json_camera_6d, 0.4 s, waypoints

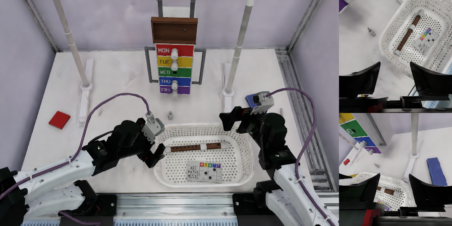R 229 3 898, -35 -65 68, 92 -10 38, 89. L -52 116 908, 68 -12 72, 59 68 -44, 89. Camera 944, -2 -51 -86
{"right": {"position": [0.229, 0.003, 0.898], "rotation": [0.180, -0.756, -0.630, 0.918, -0.101, 0.384], "gripper": 0.089}, "left": {"position": [-0.052, 0.116, 0.908], "rotation": [0.443, -0.721, -0.533, 0.585, 0.683, -0.436], "gripper": 0.089}}

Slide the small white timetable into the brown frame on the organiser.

{"right": {"position": [0.229, 0.003, 0.898], "rotation": [0.180, -0.755, -0.630, 0.918, -0.101, 0.384], "gripper": 0.089}, "left": {"position": [0.018, 0.133, 0.895], "rotation": [0.537, -0.523, -0.662, 0.234, 0.846, -0.478], "gripper": 0.089}}
